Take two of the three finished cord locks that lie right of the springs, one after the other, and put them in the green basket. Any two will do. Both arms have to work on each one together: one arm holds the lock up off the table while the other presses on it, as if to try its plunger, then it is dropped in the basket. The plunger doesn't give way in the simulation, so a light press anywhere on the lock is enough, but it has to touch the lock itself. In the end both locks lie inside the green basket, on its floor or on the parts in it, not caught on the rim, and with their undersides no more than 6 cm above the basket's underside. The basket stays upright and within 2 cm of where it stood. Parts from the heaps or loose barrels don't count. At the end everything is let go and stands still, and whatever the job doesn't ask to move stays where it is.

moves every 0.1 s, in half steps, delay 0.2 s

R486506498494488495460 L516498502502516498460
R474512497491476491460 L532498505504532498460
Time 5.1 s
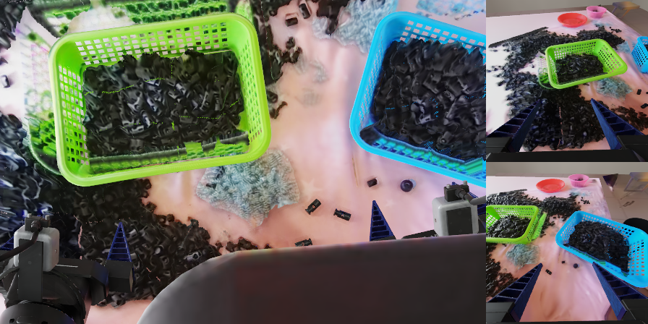C579 R551718280481559579597501523104e579638172 L445719271508559580600498491104e433639161

R468512502491470491460 L536498506504538498460
R468514502489470491460 L538496506504538496460
R472518503489470489472 L538496506504540498460
R471518505491470489488 L538498506504540498460
R475522503491470489500 L538498506504538496473
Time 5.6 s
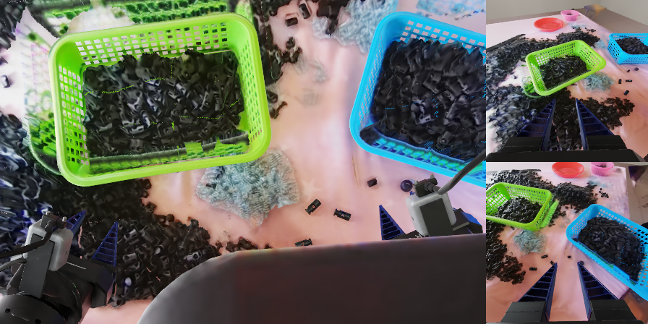C579 R544723278469569566589496546032e590640181 L454719272535556575592497460027e412636171

R478526502489470489500 L538498504504538496490
R478528502489470489500 L538498504504540498500
R480526502489470491500 L536498504504540498500
R482526502489470489500 L536498506504538498500
R483528504489470487500 L534498504504538498500
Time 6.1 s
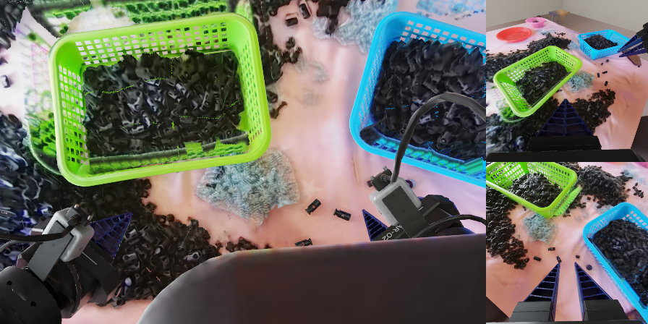C579 R538730277460578548573495568031e599642198 L464718272561551561572496431000e394631195

R482528502489470489500 L536498504506540499500
R486528502489470489500 L534500506506540499500
R493516505495482493500 L518500504504524500500
R495514508496484496500 L512500503502520500500
R494520499493482493500 L518500500502524498500
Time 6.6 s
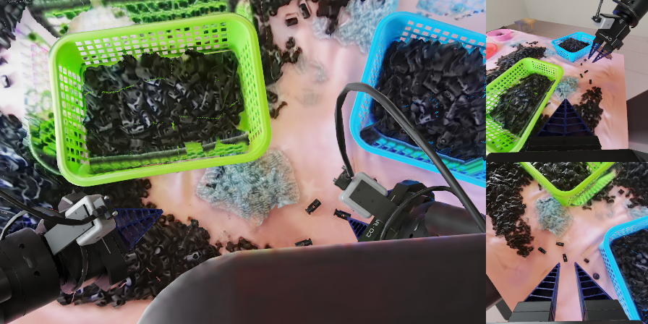C579 R534736277458585531555496584031e602643215 L472717274577548541548498412000e390627218

R493518505495482491500 L519498508504524498500
R495510506496490496500 L514500504502512500500
R496508504496492498500 L510500501502510500500
R496510502496490496500 L512498499502512498500
R496508504498490496500 L512498503502512498500
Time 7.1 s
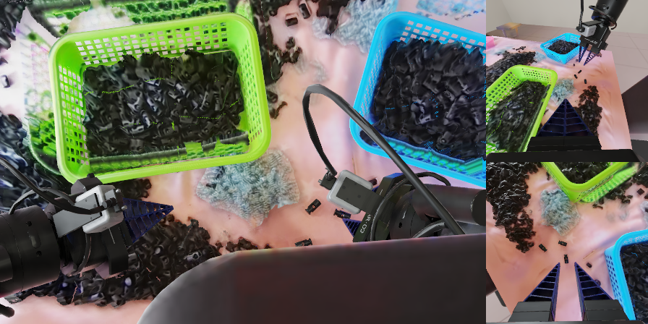C579 R533740276459589521544499590031e601643223 L476717273583547530534498406000e392626228

R494508503498492498500 L512500501502512500500
R496508504496492498500 L512500501502512500500
R496508504496492496500 L512498503502512500500
R497506506498494496500 L508498503500510500500
R498502504 L506498503
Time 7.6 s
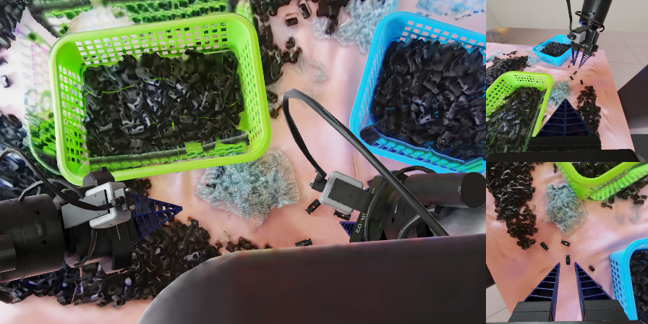C579 R532743276460590516537500593031e600644227 L479717274586546521524500403000e394626233

hold
hold
hold
hold
hold
hold
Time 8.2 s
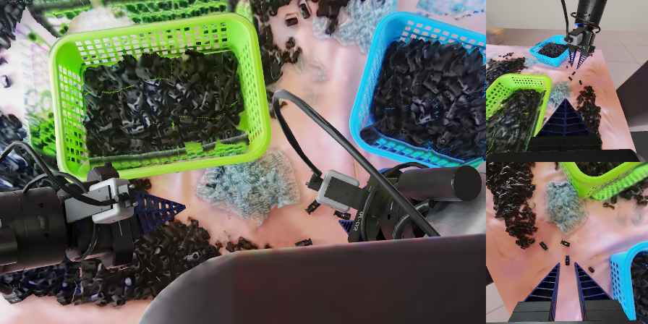C579 R532743276461591515536500593031e599644229 L479717274587546519522499402000e395625236

hold
R502518500
R504530498
R504532496
R504526500
R502520500
R504516500
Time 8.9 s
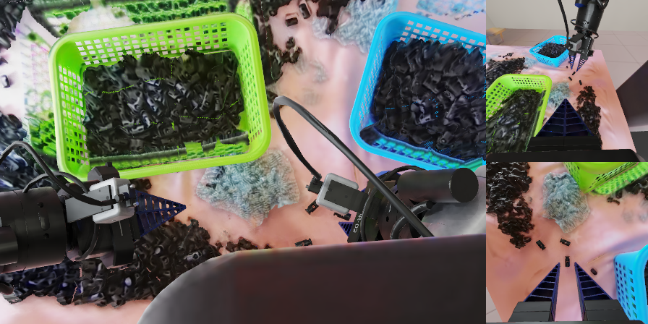C579 R533749276461591515535500594031e597645229 L479717274587546519522499402000e395625236

R502512500
R502512502
R500510502
R500510500
R500510500
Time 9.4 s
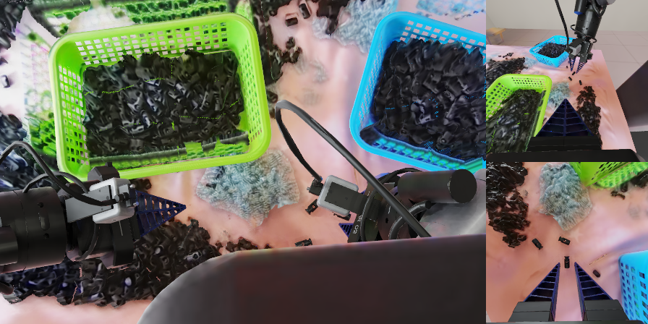C579 R533752276461591515535500594031e596646229 L479717274587546519522499402000e395625236

R500506500
hold
hold
hold
hold
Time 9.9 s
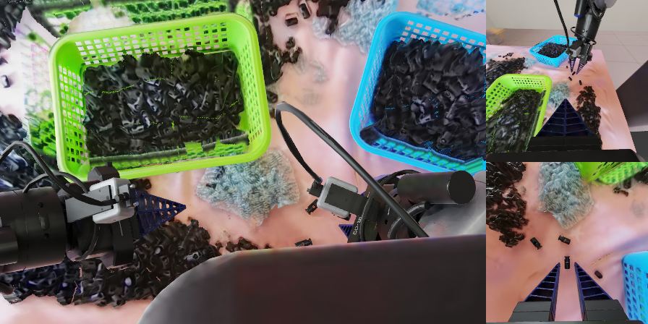C579 R533754276461591515535500594031e595647229 L479717274587546519522499402000e395625236

R500500500500500500469
R500500500500500500469
R500500500500500500484
R500500500500500500491
R500500500500500500491
R500500500500500500491
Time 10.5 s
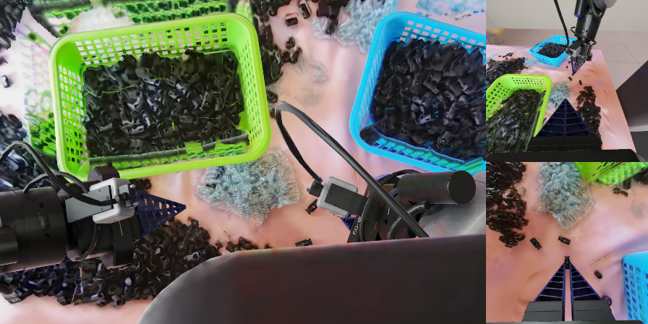C579 R533754276461591515535500593010e596646229 L479717274587546519522499402000e396626237

R494470501501500506491 L518502504500504500500
R488442501503498510491 L535506508500508498500
R490440497503498508491 L537506508502508498500
R477446489503496512491 L535508508502508500500
R465444492504496517491 L539508510500510500500
R468452495504498515491 L535504510500508500500
R462456494504498515491 L533506510500508500500
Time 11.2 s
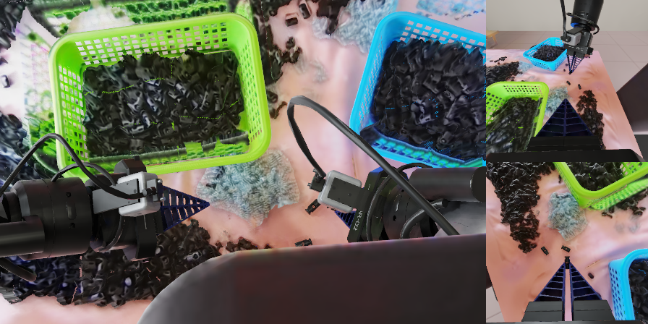C579 R527739277451585517532500595010e601643228 L489718276589545512514499401000e401629241

R456460493504496517491 L535508508500508500500
R456464493504496515491 L535506510502508500500
R479482492501498508491 L517504506
R479486492499500508491 L514502504500504500500
R477488493501498506491 L516504504
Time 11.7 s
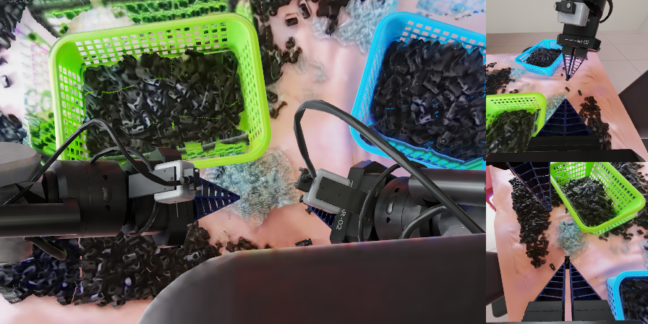C579 R517729278440578519530499595010e603641227 L497719278589544507508500400000e407631247

R475486493501498506491 L518502504500504498500
R479490494501498506491 L512504503
R482492496 L510504505500502500500
R486494496500500504491 L508502503
R490494497 L506500503502502500500
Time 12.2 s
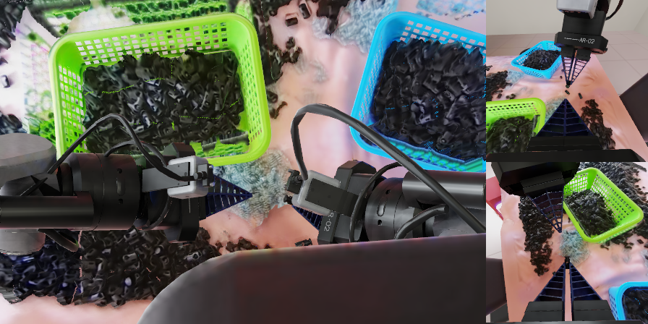C579 R512726277436574519528500596010e602642227 L501720278590544505505499400000e411632249

R492494497502500504491 L506502501
R490494497 L506502503
R490496495 L506502503500502500500
R490496495500498502491 L506502503
R496498496
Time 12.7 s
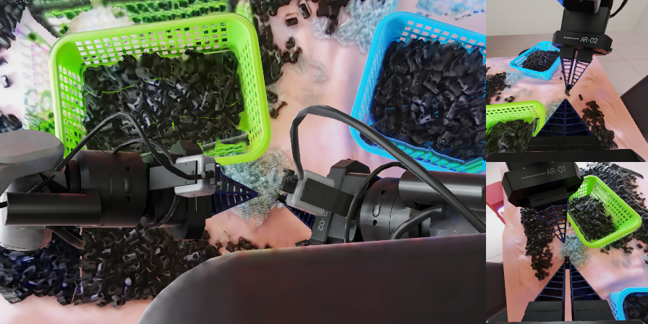C579 R510724277434572520528499596010e602642227 L503720279590544504504500400000e412633250

hold
hold
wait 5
L506502497
L513504495
L517504492
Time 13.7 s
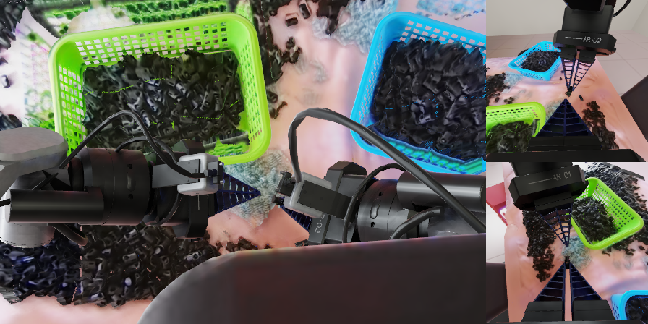C579 R509724277433572520528499596010e602642227 L503721279590544503504500400000e413633250

L513504493
L511502495
L508502497
L508502497
L510502497
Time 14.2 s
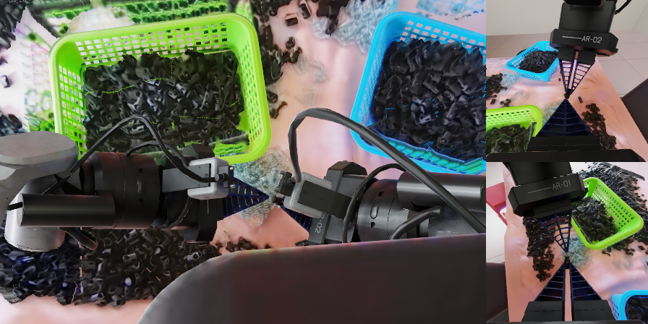C579 R509724277433572520528499596010e602642227 L506722278590544503504500400000e414634250

L510502497
L506502497
L504500498
L504500498
L504498498
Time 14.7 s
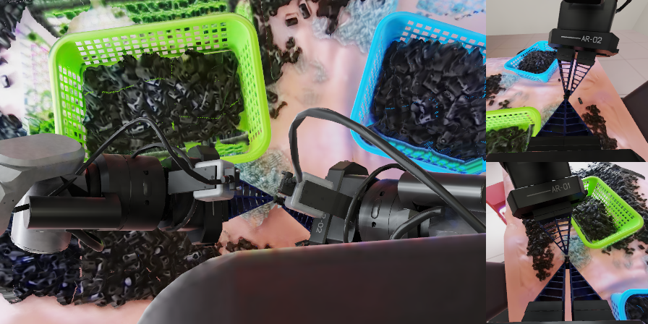C579 R510725277434572520528499596010e601643227 L507722278590544503504500400000e414634250

L502498496
L502498496
L502498498
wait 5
R483494526498504500491 L474492503500496500500
R470488553498508498491 L445484506500490500500
R472486567502506496491 L437484509500488502500
R477494562501506494491 L437488503500488502500
R469498561499508494491 L432490499500486502500
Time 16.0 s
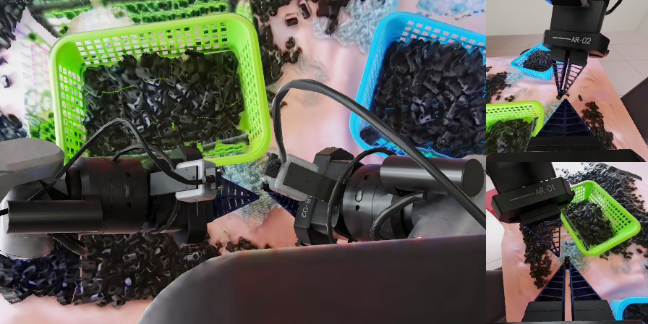C579 R504722284434572521531500595010e596645231 L500720278590544507508500400000e408632247

R467496559500508496491 L432494493500486504500
R468502557501508494491 L435494489500488504500
R466506557499508494491 L433494485500486502500
R464504554498506496491 L435498483498486502500
R466514555499508494491 L463500490498492502500
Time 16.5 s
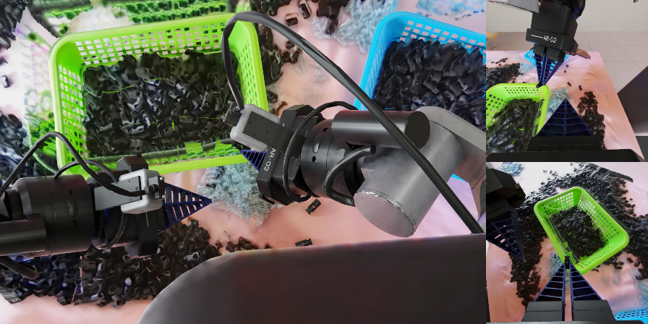C579 R493721297437574524537500593010e584649240 L484717275588545517519501402000e398628239

R462520554499508494491 L486502500
R465518548499508494491 L493502505
R469528547499508494491 L491504505
R469538543498508496491 L493504505
R474540539499508494491 L493504505
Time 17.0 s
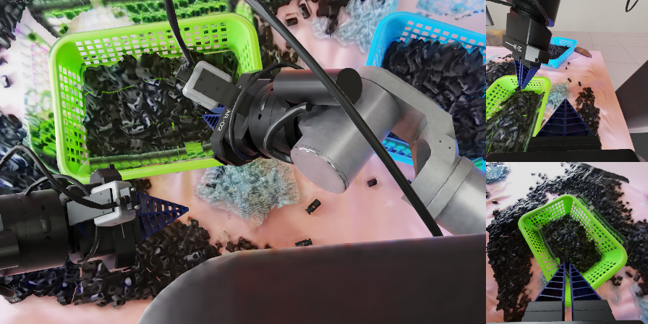C579 R481725309441576527542501591010e569650248 L480716273587545519522499402000e394626235

R491528525499506494491 L494502503
R498526516e481486524 L496502502
R504534515498504496491e483486522
R507536513499504494491
R505528509
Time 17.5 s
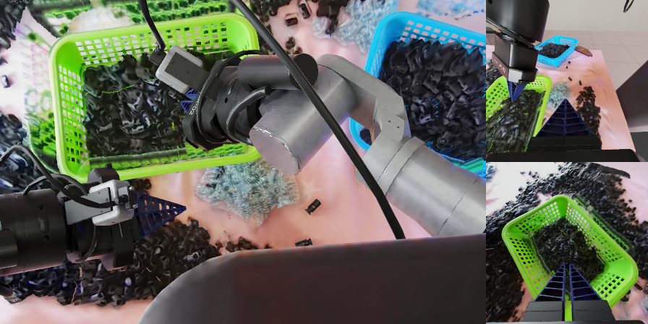C579 R476732314443577529546501589010e558649253 L479717274587545520522500403000e394626235

R505524507
R505520507
R505516507500502496491
R507514507e496488518
R507514507500502498491e498486520
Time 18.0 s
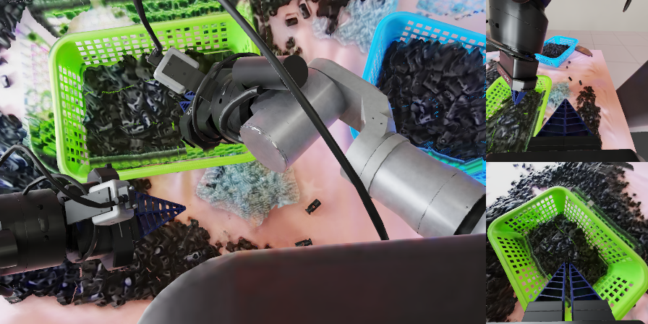C579 R474737315445578529547500588010e554648255 L479717274587546520522500403000e394626235

R511514509
R511514507498502496491
R508508505
R510506505
R510504505
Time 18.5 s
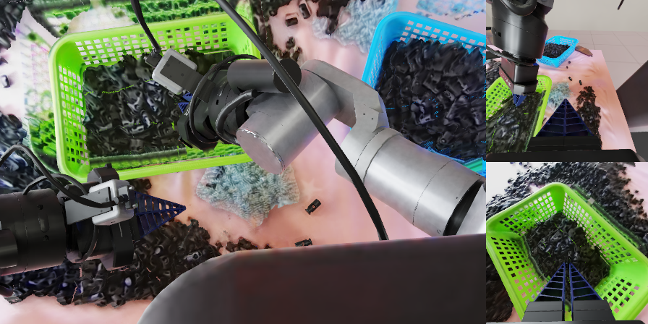C579 R474739315445578529548501588010e552646257 L479717274587546520522500403000e394626235

R510504505
R508502505
R508502505
R508502503
R506502503
R504502502
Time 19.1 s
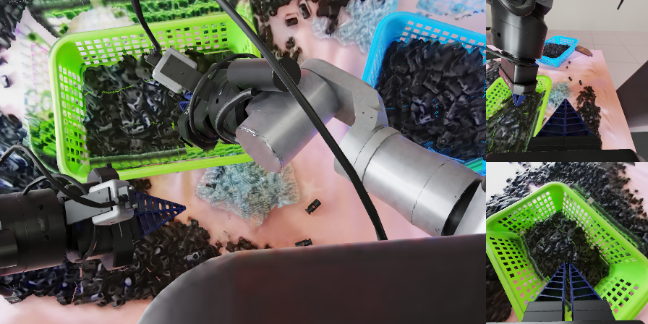C579 R474739316446578530548501587010e552646257 L479717274587546520522500403000e394626235

hold
hold
hold
hold
R500498500500500500521
R500496500500500500521
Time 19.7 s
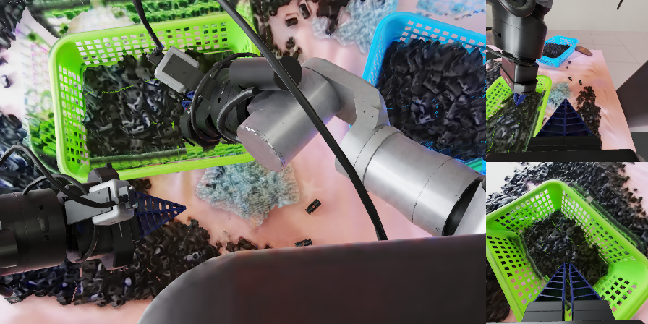C579 R475739316446579530549500587010e553646258 L479717274587546520522500403000e394626235

R511460489501488494516
R523426476499478490500
R533422455499472490500
R541436438499470490500e583478513
R547464435499474490500e572482506
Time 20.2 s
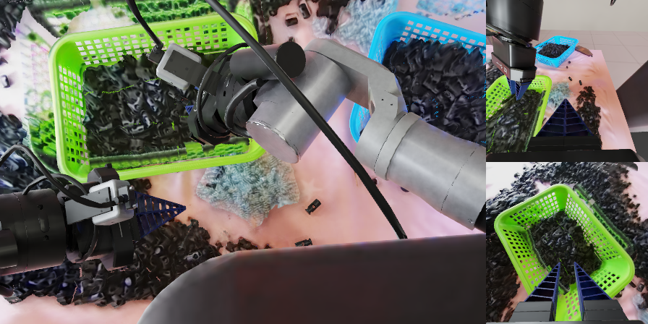C579 R480728312448582523537498593030e563644260 L479717274587546520522500403000e394626235

R545480439499478490500
R536488444499482492500
R543500442497482492500
R547506437497480492500
R547508443497482492500
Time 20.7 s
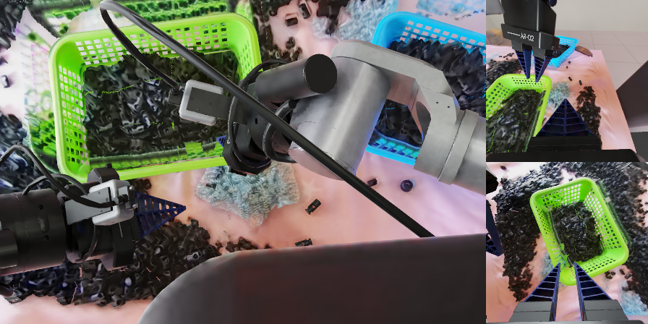C579 R491721298452587512517495598030e578640261 L479717274587546520522500403000e394626235

R543514440497482492500
R545518441497482490500
R545522443497484490500
R542526446497482492500
R547532441497480492500
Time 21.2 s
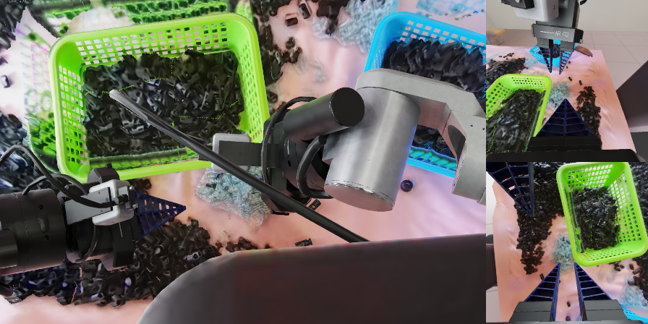C579 R502724286458591504500495600030e586638258 L479717274587546520522500403000e394626235

R542530444497484492500
R540534448497484492500
R538540450497482490500
R537542454497484490500
R524526468499492494500e506510483
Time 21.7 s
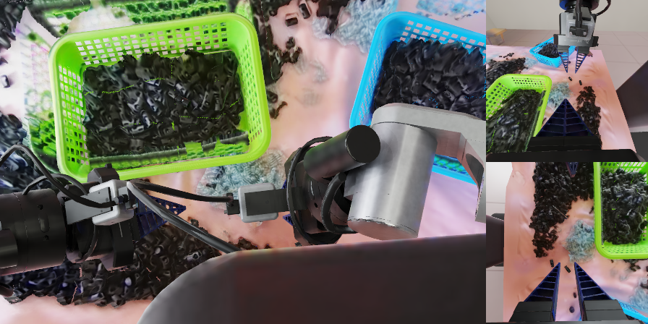C579 R511732274465594497482497598030e590638256 L479717274587546520522500403000e394626235

R517524476498494496500e504512482
R515526475498492498500
R517528478498492496500
R514526479496494496500
R510520481496496498500
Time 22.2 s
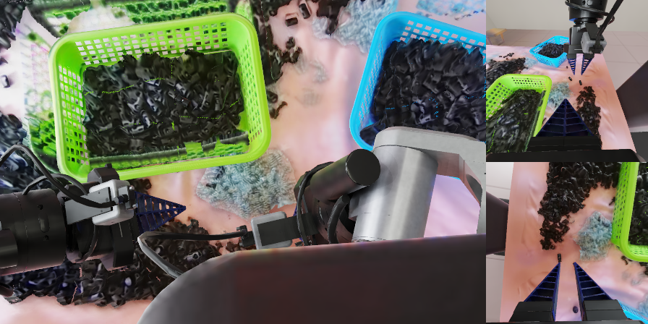C579 R516738269470595494474498596030e590639253 L479717274587546520522500403000e394626235

R510516485498498498500
R507514487498498498500
R508512485498496498500
R507512487
R506512487
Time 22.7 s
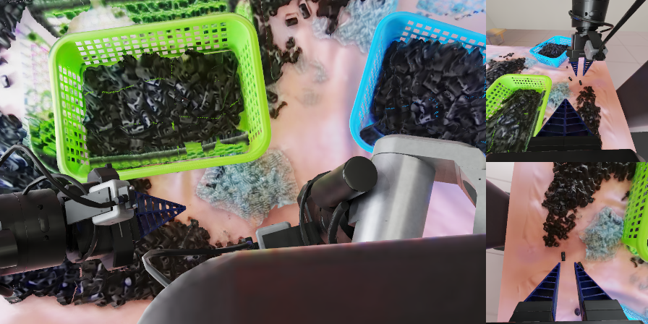C579 R518741267472596492470499595030e589640253 L479717274587546520522500403000e394626235

R506512487498498498500
R506508487
R503504490
R503504494
R503504494
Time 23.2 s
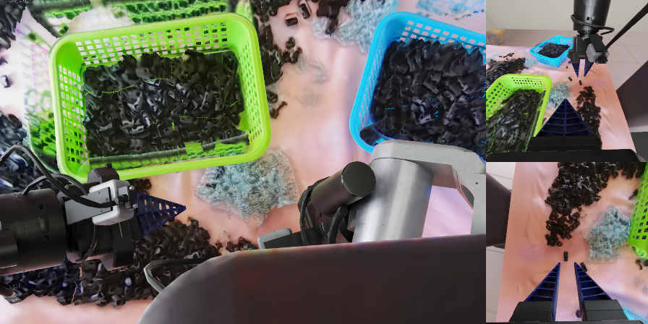C579 R519742266473596492468499595030e589640253 L479717274587546520522500403000e394626235

R503502494
R501502494
R501502494
hold
hold
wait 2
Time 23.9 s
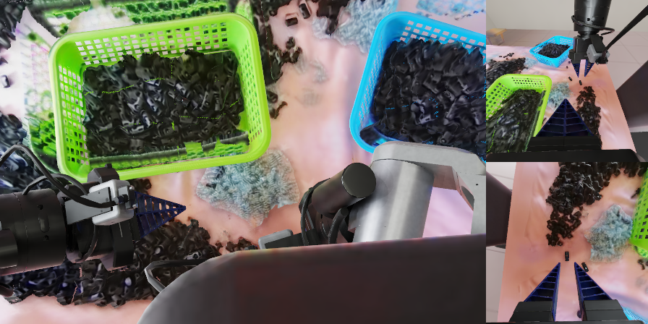C579 R519743265473596491468500595030e588641252 L479717274587546520522500403000e394626235

R500518500
R500532500
R504536498
R504528500
R504522500
R504518500
R502516500
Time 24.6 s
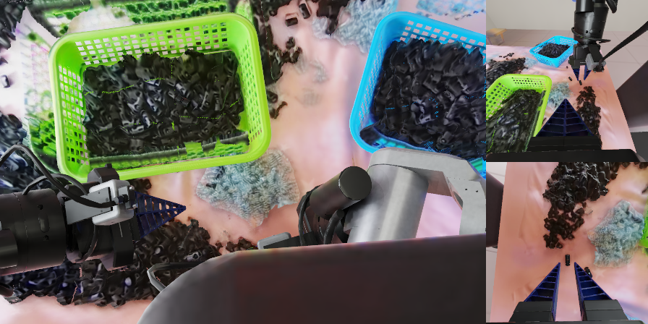C579 R519750265473596491468500595030e586643251 L479717274587546520522500403000e394626235

R502514500
R502512500
R502512500
R502512500
R502510500
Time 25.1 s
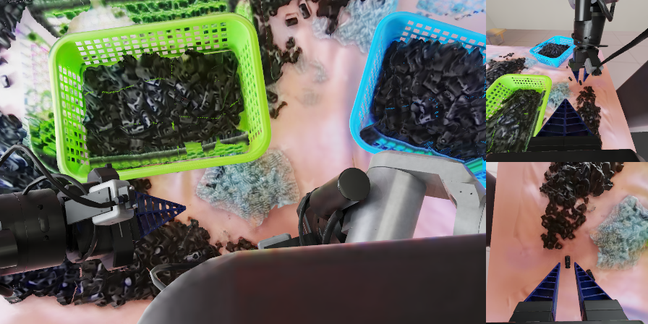C579 R519753265473596491468500595030e585644251 L479717274587546520522500403000e394626235

R502504500
hold
hold
hold
R500502500500500500470
R500502500500500500470
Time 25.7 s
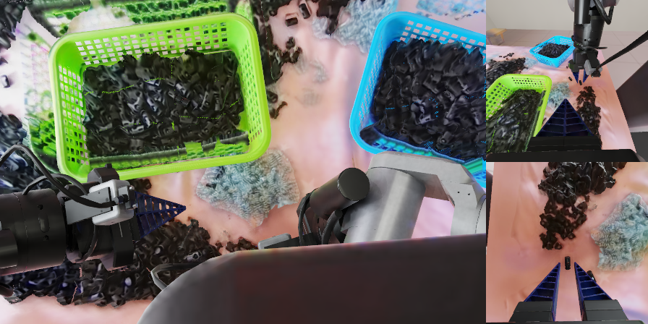C579 R519754265473596491468500595030e584645251 L479717274587546520522500403000e394626235

R502502502500500500483
R502502502500500500491
R502502502500500500491
R502502502500500500491
R502478502502506504491 L516502504500504500500
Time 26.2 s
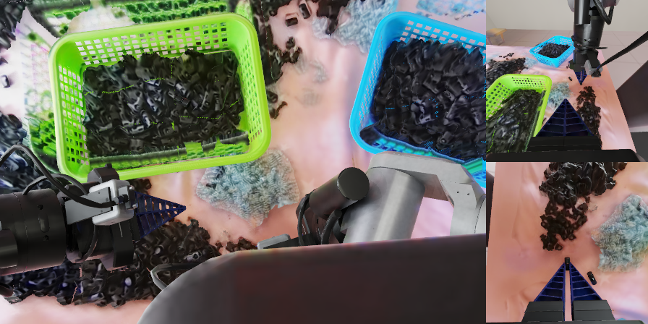C579 R519754265473596491468500595010e585644250 L479717274587546520522500403000e395626235

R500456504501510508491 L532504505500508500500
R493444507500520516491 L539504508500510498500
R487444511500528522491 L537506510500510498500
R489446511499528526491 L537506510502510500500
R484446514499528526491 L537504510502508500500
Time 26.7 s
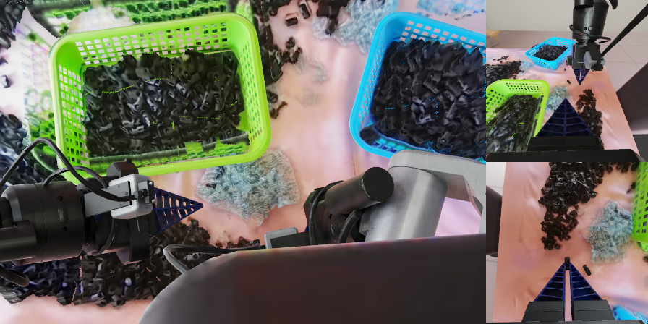C579 R518744266462592496482497598010e592641248 L487718275588545514517499401000e399628239

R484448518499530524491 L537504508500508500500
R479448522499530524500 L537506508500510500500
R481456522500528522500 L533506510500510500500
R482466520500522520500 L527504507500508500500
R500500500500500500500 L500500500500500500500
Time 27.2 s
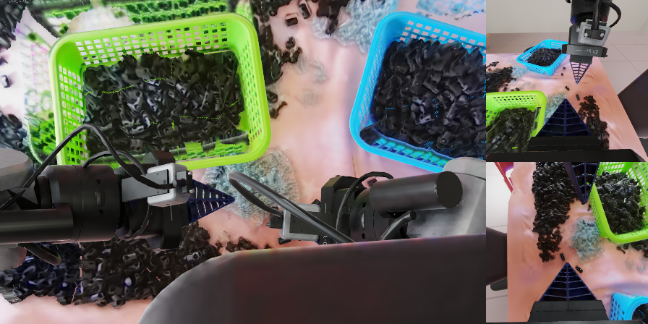C579 R514732271443582508509497600000e601638241 L497719277589544508509499400000e405631245

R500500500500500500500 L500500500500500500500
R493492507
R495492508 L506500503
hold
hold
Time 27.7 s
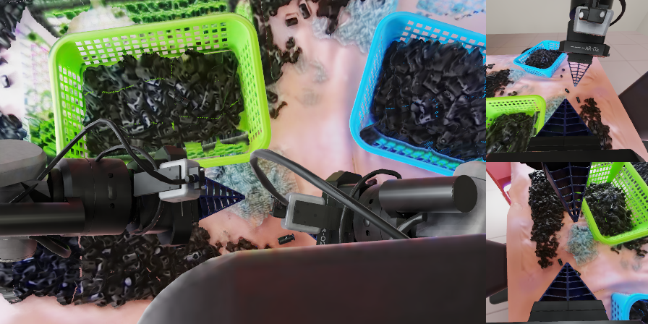C579 R513731272441580510512497599000e602638239 L498719278590544507508499400000e407631246

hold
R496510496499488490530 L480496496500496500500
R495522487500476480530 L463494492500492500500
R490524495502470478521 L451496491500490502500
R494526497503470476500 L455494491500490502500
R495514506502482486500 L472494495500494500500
